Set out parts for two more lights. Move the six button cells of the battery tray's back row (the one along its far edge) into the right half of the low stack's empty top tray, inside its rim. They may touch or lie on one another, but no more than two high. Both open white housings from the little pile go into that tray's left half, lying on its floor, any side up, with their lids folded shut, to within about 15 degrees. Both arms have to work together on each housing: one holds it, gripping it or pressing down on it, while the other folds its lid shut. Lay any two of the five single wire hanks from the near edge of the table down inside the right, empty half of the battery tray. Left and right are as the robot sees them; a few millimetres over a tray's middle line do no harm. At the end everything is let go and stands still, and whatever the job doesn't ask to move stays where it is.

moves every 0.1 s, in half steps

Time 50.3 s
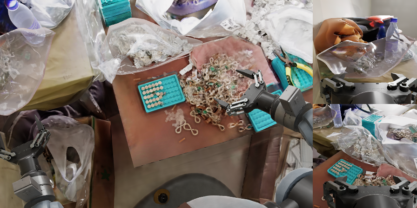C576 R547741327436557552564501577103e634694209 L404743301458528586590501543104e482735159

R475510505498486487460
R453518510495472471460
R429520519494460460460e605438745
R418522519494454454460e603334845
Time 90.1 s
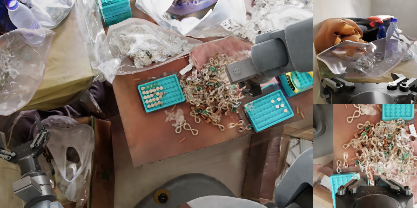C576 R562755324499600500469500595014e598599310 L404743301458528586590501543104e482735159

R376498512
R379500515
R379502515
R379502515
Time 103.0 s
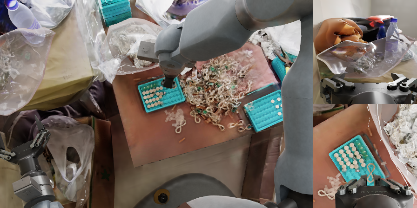C576 R512770334499600501519500598015e556616326 L404743301458528586590501543104e482735159

R516460446500444500500
R519476430498438499500e472450470
R517486436500436500500e465460472
R524494432499434497500
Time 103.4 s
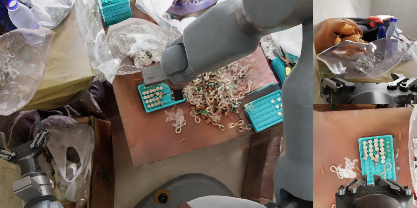C576 R515766323498600501473499596015e552608321 L404743301458528586590501543104e482735159

R522498425499434497500
R521502429499434497500
R520504433498434499500e496500499
R521518435498436499500e500518513
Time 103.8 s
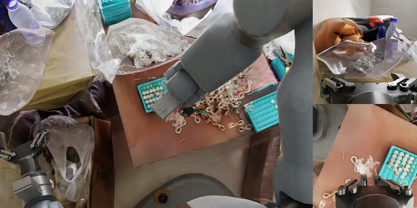C576 R519767311499600501430499572015e548606319 L404743301458528586590501543104e482735159

R520532427498440499500
R516542444498460499500
R511546466497478497500e495554528
R506530487499492497500e513540525
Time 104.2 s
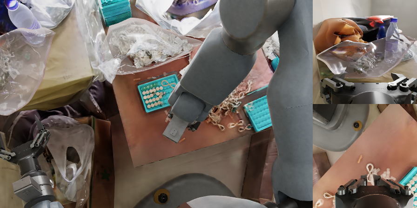C576 R522774302500600499414500551015e545613322 L404743301458528586590501543104e482735159

R497510497
hold
hold
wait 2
R501510503
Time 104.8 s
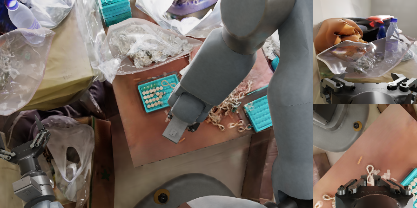C576 R522775302500600499414500552015e545615323 L404743301458528586590501543104e482735159

R503518505
R503518503
R501514503e518522514
R502512501e520520515
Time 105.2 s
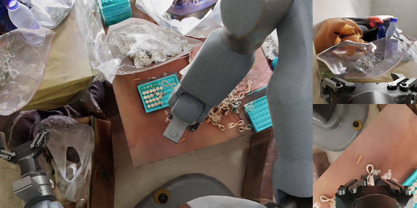C576 R522779302500600499414500552015e546619325 L404743301458528586590501543104e482735159

R500510500
R498506499
hold
hold
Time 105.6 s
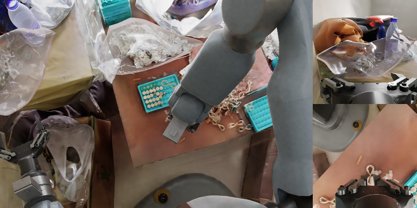C576 R522780302500600499415500552015e547620326 L404743301458528586590501543104e482735159

hold
R500502500500498500490
R500504500500498500490
R500504500500500500494
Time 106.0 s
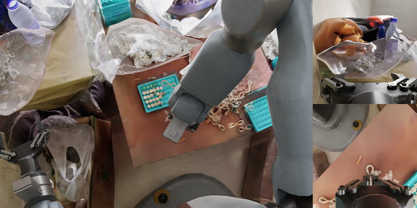C576 R522780302500600499414500551005e547621326 L404743301458528586590501543104e482735159

hold
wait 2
R500502500500500500507
hold
R500484500
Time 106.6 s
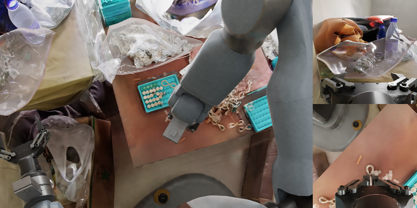C576 R522779303500600499414500551005e548619326 L404743301458528586590501543104e482735159

R499466502
R497440516500520500500
R493426527499542502500
R481444551501550503500
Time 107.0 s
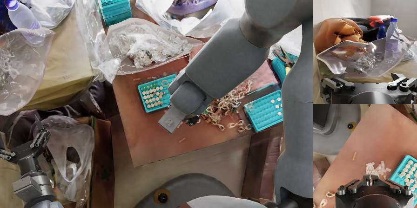C576 R521768307500600499426500568005e555612324 L404743301458528586590501543104e482735159

R478468562499554502500
R475492576502554501500
R474506580502554501500e502512507
R479530563502544501500e480526510
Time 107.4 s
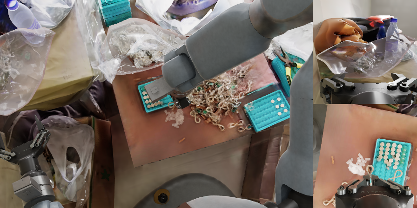C576 R516767320499600499458500591005e560613325 L404743301458528586590501543104e482735159

R487548553502536501500
R497544522500520500500
R499532510e468514502
R498514499e468500496
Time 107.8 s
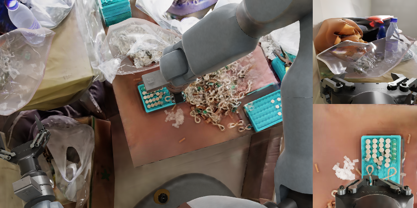C576 R515775324499600500469500595005e556618327 L404743301458528586590501543104e482735159

R501504503
hold
hold
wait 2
R500500500500500500514
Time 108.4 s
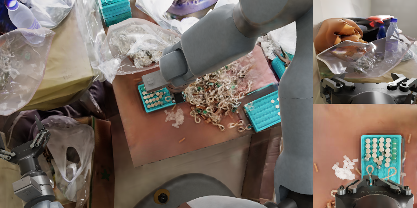C576 R515775325499600500469500595007e555618327 L404743301458528586590501543104e482735159

R500500500500500500510
R501478503500500500507
R503458505e497454478
R511444512497474501509e503440472
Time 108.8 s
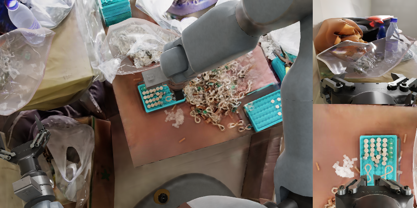C576 R515770326499600499465500594016e555613325 L404743301458528586590501543104e482735159

R519442519495446503509
R527454534494440504507
R532468542494442504500
R538482550494442504500
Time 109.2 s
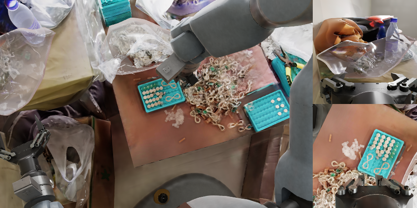C576 R521762332497600493428502569024e558605321 L404743301458528586590501543104e482735159

R537490554496438505500e532504506
R536498556496438505500e532514513
R533502553494438504500
R538510552495444503500
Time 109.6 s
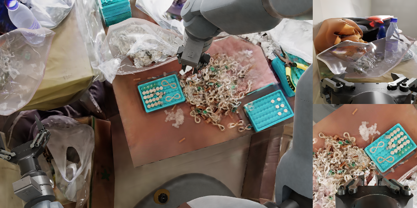C576 R529761342498599488404501528024e563607322 L404743301458528586590501543104e482735159

R539518555494450504500
R527530540497466503500
R517540526499482502500e516544522
R506526506498490499500e514530515
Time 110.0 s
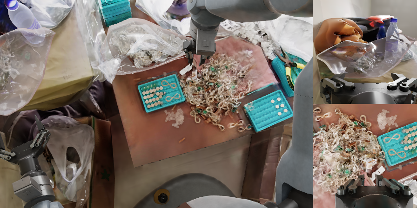C576 R534767349499599485400500505024e564614326 L404743301458528586590501543104e482735159

R502510501
R496500501
hold
hold
R500514500
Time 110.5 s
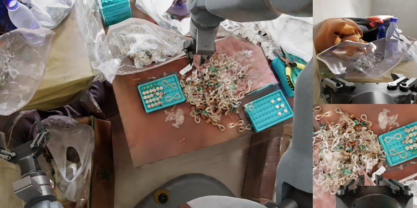C576 R534767349500599485400500505024e565616327 L404743301458528586590501543104e482735159

R501524503
R502526501
R500522500
R498522499e508518507
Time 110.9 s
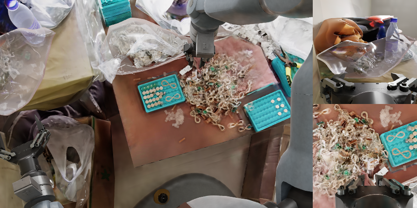C576 R534772349500599485400500504024e564619328 L404743301458528586590501543104e482735159

R498522499e510520508
R500514500501500503486
R500504500502500501486
R501500498500500500490
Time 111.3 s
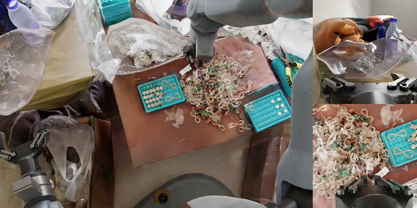C576 R534775349499599485400500504014e566621329 L404743301458528586590501543104e482735159

hold
hold
hold
R493496508500500500507 L530504504500508500460
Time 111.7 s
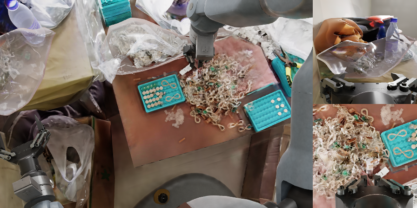C576 R534774349499599485400500504014e566621329 L404743301459528587591501543099e481734158

R487494519 L561506505498518499460
R489480522 L596512508498528499460e467476447
R492468516 L611510509497532501460e458474442
R494442511504512499500 L621516508496534501460
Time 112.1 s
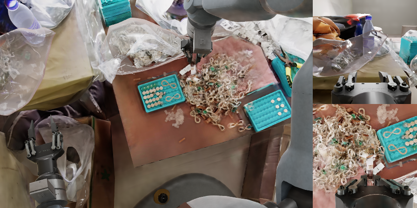C576 R532769352499599486400500506014e566618328 L424745303477529593597502524043e477731150

R497424501507524498500e542446476 L623512509498534499460
R480420470511536497500e542436468 L621512508498532499465
R461426441513546498500 L620514508497534501478
R447454411509542497500 L621512510497534501493
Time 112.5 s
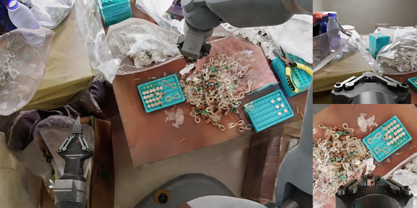C576 R526755346498600495406500535014e571606322 L449748305500531595600502500000e473728146

R447480405508536496500 L619514510498534499500
R460492417505526497500 L621510510498534499500
R469494439504518499500 L617514509497534501500
R485498470503508499500 L619514510497534501500
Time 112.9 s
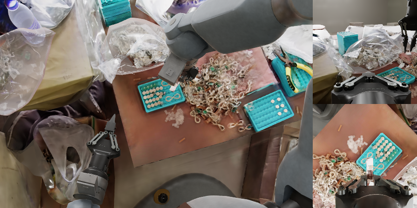C576 R518753332499600499414500551014e568602320 L475750308523532592597501475000e468729148

R496498488 L617516509497534501500
Re508504502 L618516513496534499500
Re510504503 L615518517496536499500
L603514538498526499500
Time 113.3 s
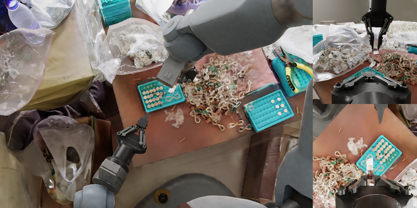C576 R518752331499600499414500551014e568602320 L499754311544534583588500453000e463732157

L591512555499514502500
L567508553500506500500
L539508549
L514506528e496506530
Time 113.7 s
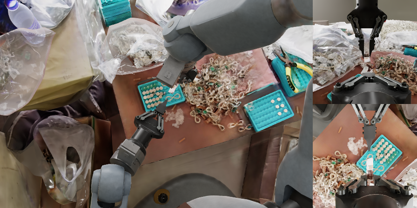C576 R518752331499600499414500551014e568603320 L510755321548534581586500449000e466736168

L506502508e490500511
hold
L498504499
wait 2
L500500506
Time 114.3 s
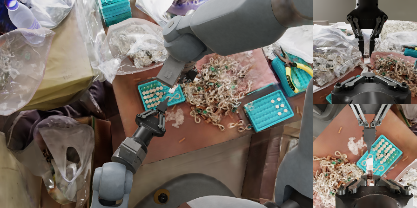C576 R518752331499600499414500551014e568603320 L511755321548534581586500449000e465736170

L502496513
L510484522
L518472527
L515462524e487502532
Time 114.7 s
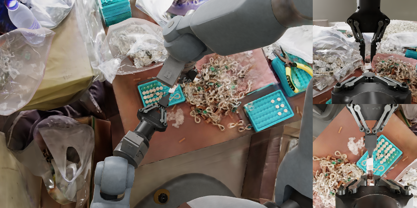C576 R518752331499600499414500551014e568603320 L512753325548534581586500449000e465737174

L511456518e478500529
L512462521
L514474521
L517486525
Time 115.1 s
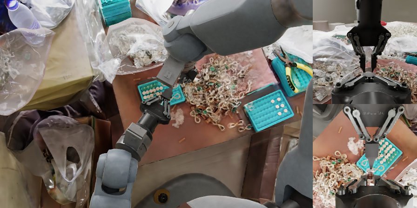C576 R518752331499600499414500551014e568603320 L515747329548534581586500449000e463737180

L516496522e487500527
L513504519e480498523
R496500494 L510508516
R494500492 L508514513
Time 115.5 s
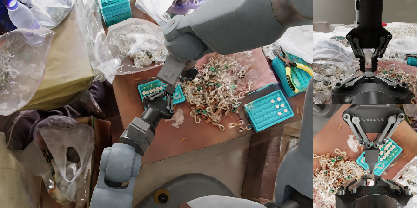C576 R519753333500600501414500552015e568603320 L516747332548533581586501449000e460737184

R493500489 L509518511
R494500487 L510520509e486496512
R493498489 L508520507e477494511
R494498492 L504520501
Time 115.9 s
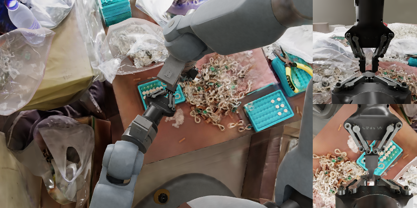C576 R519753332500600500414500552015e568603320 L518749334548532582586501449000e458737186

R492498491 L501522498
R492498491 L499520497
R494498492 L499518496
R496498494 L501516496
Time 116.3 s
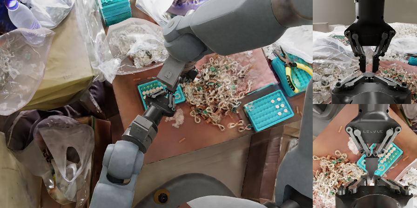C576 R518753331500600499414500551015e568603320 L518750335548533581586501449000e458737186

L501512498
L499512497e491498501
L499512497
L499512497
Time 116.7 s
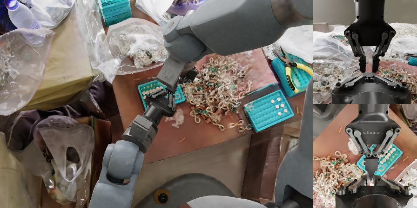C576 R518753331500600499414500551015e568603320 L518750335548532581586501449000e457736186

L501512496
L499498496
L498482493
L485484474
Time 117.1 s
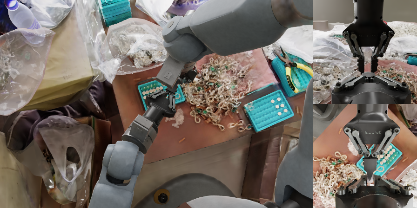C576 R518752331499600499414500551015e568603320 L517749333548534581586500449000e456736185

R503502503 L472488457e464486457
R503502503 L467516445e462482443
R503502503 L471532446
R503502503 L482538458
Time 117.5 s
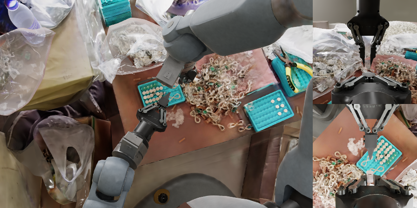C576 R518752331499600499414500551015e568603320 L511752323548534581586501449000e450733175

R503502503 L487530475
L495514490
L495508496
hold
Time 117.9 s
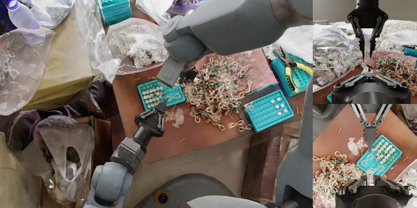C576 R518752331499600499414500551015e569603320 L510755321548534581586500449000e449732172

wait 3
R529500488500508500500
R557500479500514500500
R593500459498522499500
R610498452500526500500
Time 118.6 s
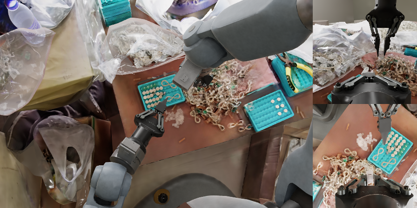C576 R532753328499600501421499561015e580601317 L510755321548534581586500449000e449732172

R619500444497528501500e624498469
R620498443497528501500e629502460
R617500444497530501500
R617500444497530501500
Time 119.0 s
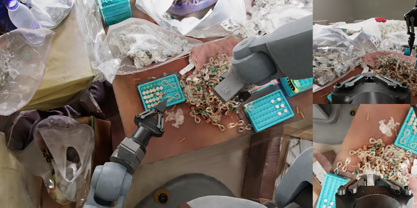C576 R557753318499600500436499577015e602600309 L510755321548534581586500449000e449732172

R616508448497530501500
R614514447497530501500
R609536451498530499500e551506466
R602556453498530499500e545528490
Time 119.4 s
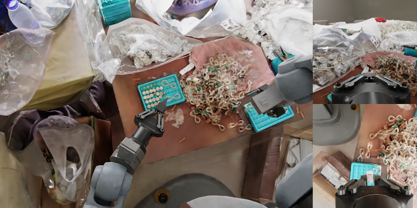C576 R581759309500600500454499589015e614600301 L510755321548534581586500449000e449732172

R561570467497518501500
R530576487
R509558497
R503536499
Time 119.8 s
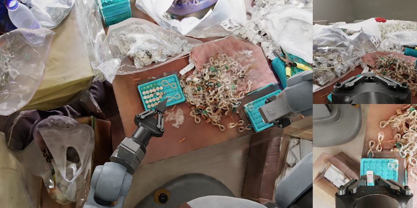C576 R587771306499600499459500591015e621612304 L510755321548534581586500449000e449732172

R497516503
R498506499
hold
hold
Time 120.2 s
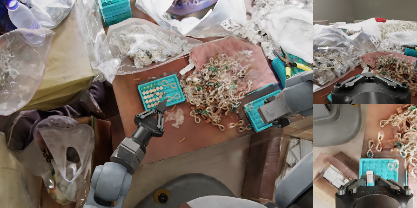C576 R587773306499600500459500591015e622614305 L510755321548534581586500449000e449732172

hold
R498500499500500500514
R498500499500500500510
R496476501500500500507
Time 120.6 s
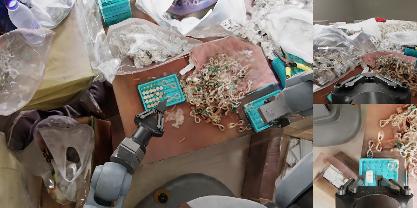C576 R587772306499600500459500591024e621612305 L510755321548534581586500449000e449732172

R496452501
R470432522500496500500
R445424541499492502500
R415440567503488503500
